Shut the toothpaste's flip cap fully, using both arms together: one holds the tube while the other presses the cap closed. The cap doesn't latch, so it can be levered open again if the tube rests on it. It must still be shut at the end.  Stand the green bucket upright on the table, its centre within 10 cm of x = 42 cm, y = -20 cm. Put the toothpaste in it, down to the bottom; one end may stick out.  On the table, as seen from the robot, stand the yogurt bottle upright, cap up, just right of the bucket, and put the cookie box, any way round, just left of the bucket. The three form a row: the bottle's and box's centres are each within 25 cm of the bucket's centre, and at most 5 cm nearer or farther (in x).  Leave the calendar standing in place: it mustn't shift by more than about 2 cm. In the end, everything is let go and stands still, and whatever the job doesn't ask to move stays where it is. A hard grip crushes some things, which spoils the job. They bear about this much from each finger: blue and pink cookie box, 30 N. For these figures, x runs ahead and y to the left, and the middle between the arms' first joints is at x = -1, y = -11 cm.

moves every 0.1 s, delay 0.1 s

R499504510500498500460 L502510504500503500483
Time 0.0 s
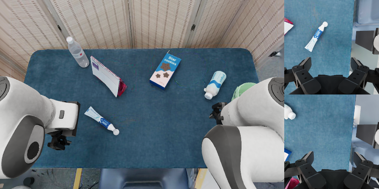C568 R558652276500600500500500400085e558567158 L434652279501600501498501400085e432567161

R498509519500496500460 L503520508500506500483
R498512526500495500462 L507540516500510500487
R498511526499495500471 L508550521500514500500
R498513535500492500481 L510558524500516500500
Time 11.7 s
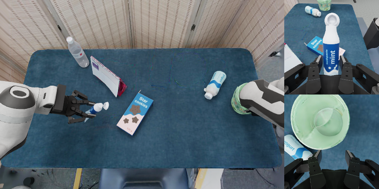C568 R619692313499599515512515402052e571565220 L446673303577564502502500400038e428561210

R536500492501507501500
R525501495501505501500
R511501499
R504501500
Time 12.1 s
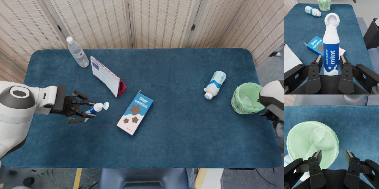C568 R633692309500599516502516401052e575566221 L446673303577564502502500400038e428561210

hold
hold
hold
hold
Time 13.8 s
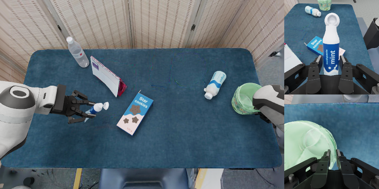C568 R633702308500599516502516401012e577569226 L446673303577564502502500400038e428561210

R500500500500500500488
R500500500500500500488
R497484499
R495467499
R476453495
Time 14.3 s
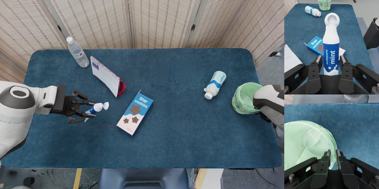C568 R633699308500599517502517401012e576568224 L446673303577564502502500400038e428561210

R460453492
R447463490
R447468490
R444478489
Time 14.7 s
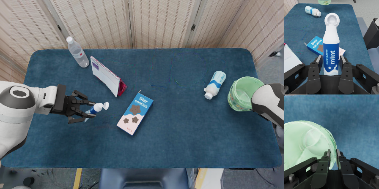C568 R616681306500599517502517401012e566561207 L446673303577564502502500400038e428561210

R440485488
R437494488
R439498489
R440500489
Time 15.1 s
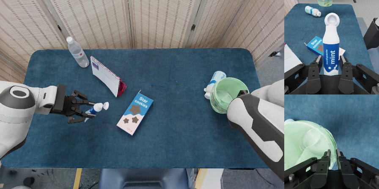C568 R590675301499599516502516401012e558559192 L446673303577564502502500400038e428561210

R439500490
R438500489
R438501490
R439509490
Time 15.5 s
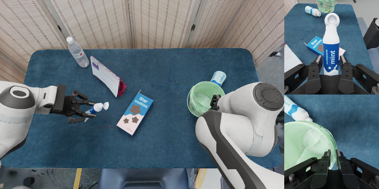C568 R564676297500599516502516401012e553560184 L446673303577564502502500400038e428561210

R441516491
R447528492
R451536493
R462536496
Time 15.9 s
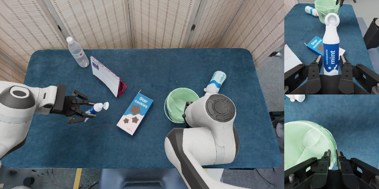C568 R540684293500599516502516401012e551560185 L446673303577564502502500400038e428561210

R469531497
R482522500
R489519500
R497518501
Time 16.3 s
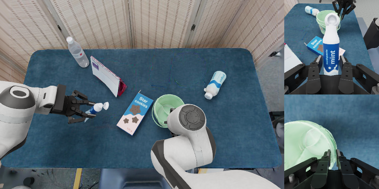C568 R528696291500599516502516401012e550560198 L446673303577564502502500400038e428561210

R500519501
R500512501
R500503501
hold
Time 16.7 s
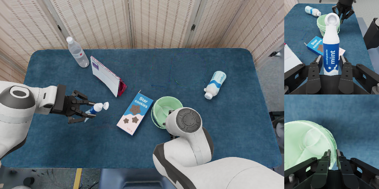C568 R528702292500599517502517401012e550560205 L446673303577564502502500400038e428561210

hold
hold
hold
R500499500500500500530 L511499500
R500498500500500500530 L522498501
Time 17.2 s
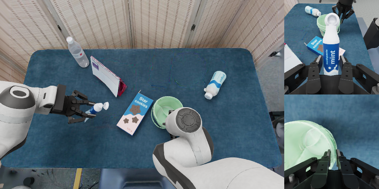C568 R528702292500599517502517401012e550560205 L447673303577564501502500400038e429561210

R500498500500499500529 L538497503
R500499499499499500521 L544498504
R500485497498500503512 L555497504
R500471496498500506500 L562496504
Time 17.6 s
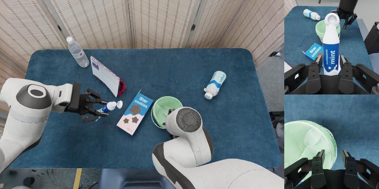C568 R528701291499599516502516401041e550560202 L462671304577564501501500400038e432560208

R509455500497498510460 L566495505500499501490
R519454504495498513460 L564495505
R534459515495498514462 L563495506
R538464521495498514471 L564496506
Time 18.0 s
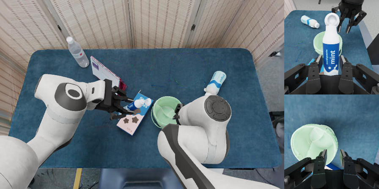C568 R534684293484598512501512401025e553559188 L490668305576565501502500400038e436560207

R539467522495499513480 L564497507
R539466522495498513489 L563496507
R539465522496498513500 L554496507500500501490
R538465522496498513500 L547498506
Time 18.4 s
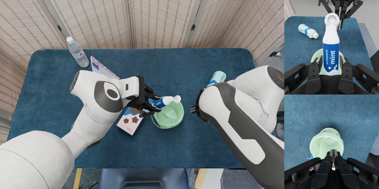C568 R550668301466594506501506400002e558559190 L517666306576565501501500400038e441561211

R527465519496498512500 L530500505
R516464516495498512500 L519500504
R497472508496499509499 L514500503
R490481502497499506499 L516499503
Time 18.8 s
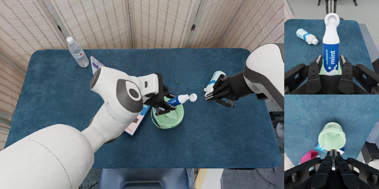C568 R560653308449586500502501400002e561559198 L529665308576565501501500400038e443562215

R490494498 L512501501
R497499500 L503502501
R503501500 L498501501
R503501500
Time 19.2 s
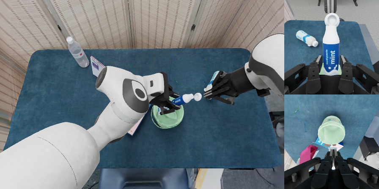C568 R557650308446584498503500400002e561559199 L532665308576565501501499400038e444563217

R502501500
R502501500
R502501500
R502501500
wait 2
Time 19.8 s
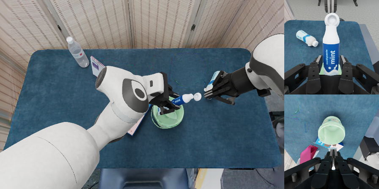C568 R557650308446584498503500400002e561559199 L532665308576565501501499400038e444563217

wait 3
R490496498500501501499
R481492496500502502499
R476488496
R480488498
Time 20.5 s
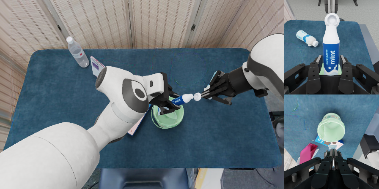C568 R553648307445583498502499400002e561559197 L532665308576565501501500400038e444563217

R485493500
R486498500
R489502500
R491504499
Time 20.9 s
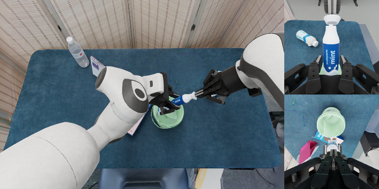C568 R547645307445583498502499400002e560559195 L532665308576565501501500400038e444563217

R495503499
R498501499
hold
R498501499
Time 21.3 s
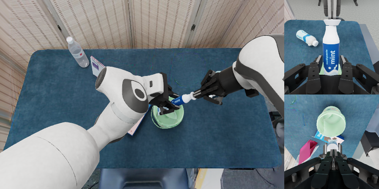C568 R545646307445583499501499400002e560559194 L532665308576566501502500400038e444563217

R498501499
R498501499
R498501499
R498501499
R512491500503495496499
R526481501506490491499
R538499513508486485540 L503514501
R539526522509483483540 L506529501499499500490
R534553531508482483540 L509545503
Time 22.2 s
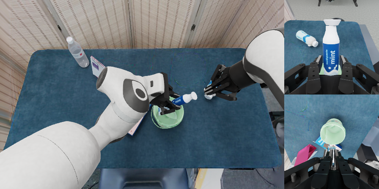C568 R557644310459591500519508402009e560559195 L533667308576565501502499400038e445564219

R531555533508483484540 L509550504
R531548531509484484540 L504549503
R531547530510483484540 L501545502
R531550531509483483540 L499534502
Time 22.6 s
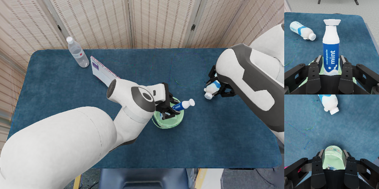C568 R570667323482598504546512412043e561562211 L536687309576565500502498400038e448570232

R531551531509484483538 L499527501
R531550532509484484530 L500520501
R531549531510484484521 L500519500
R529544528508485486513 L500512500
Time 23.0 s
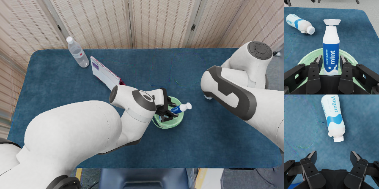C568 R582688335503599515569508428077e562567227 L536698309576565501502498400038e449574240

R525539525507487487500 L499506500
R518525518505491491500 L499500501501500500517
R513515513504494494500 L498500500501500500517
R509510509503496495500 L497500499500500500517
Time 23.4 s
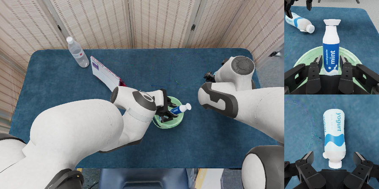C568 R591704344515596525581503441085e564575240 L536700309576565501502499400041e450576241

R509510510503496495500 L497500499500500501510
R505508506502498497500 L487490498
R503502503 L478480498
R502496501 L466466497
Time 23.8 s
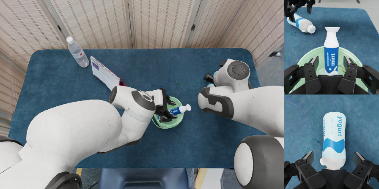C568 R593708346519594529583500445085e563578244 L534697310576565502503499400055e448574238

R501497501 L461461496
L461458495
L463457495
L465458496
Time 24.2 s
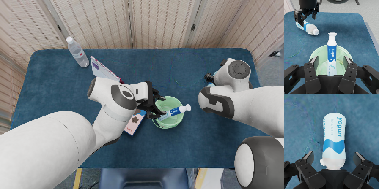C568 R593707346519594529583500445085e563577244 L519679310576565502503500400055e443565223

L465460496
L470467497499501500530
L475474497499501500530
L483484498500500501527
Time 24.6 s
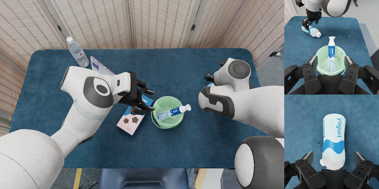C568 R594707346519594529583500445085e563577244 L506662309577564501502499400063e439561209

L488489498500500501518
L494496497500500501509
L496501498
L498503499
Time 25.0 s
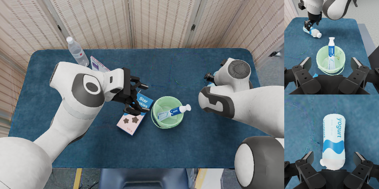C568 R594707346519594529583500445085e563577244 L503658309576564502503500400085e438560205

L498503499
L498502499
L498502499
L498502499
L498502499
L498502499
L499502499
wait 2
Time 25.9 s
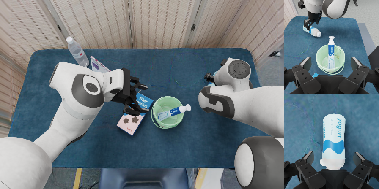C568 R594707346519594529583500445085e563578244 L502658309576565502503499400085e438560205

hold
R502511502
R504522504
R505527507
R505523508
R504517507
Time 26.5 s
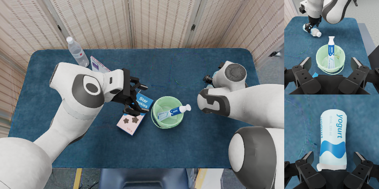C568 R595715348519594529583500445085e564583249 L502658309576565502503499400085e438560205

R503516506
R502511504499500500460
R501504502500500500460
R500498501500500501460
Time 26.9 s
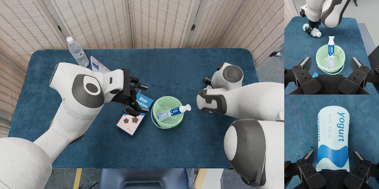C568 R597721350520594528583499445077e565587253 L502658309576565502503499400085e438560205

R499499499500500501460
R499500499500500501460
R499500499500500500460
R499500499500500500460
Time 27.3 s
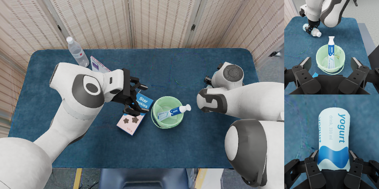C568 R597721350519594528583500444061e565587253 L502658309576565502503499400085e438560205

R499500499500500500460
hold
hold
R499490498495502506490
R499480498489503511490
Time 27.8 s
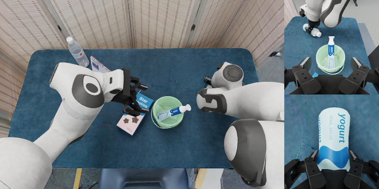C568 R596721350519594527583500444061e566586253 L502658309576565502503499400085e438560205

R499467495483504517490
R497462496482505520490
R487472486480505523490
R483480479480505523490
